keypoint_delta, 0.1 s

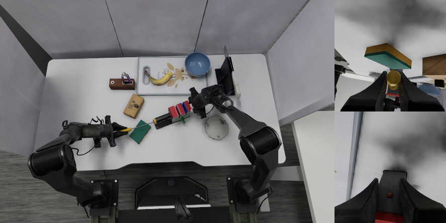R 125 930 317, -20 97 11, 37 18 -91, 29. L -194 932 198, 75 65 14, -29 13 95, 15. Camera 998, 0 95 30, 100 0 0

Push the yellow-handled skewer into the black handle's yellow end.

R500500500502501496498499504 L504500511506499485496504512
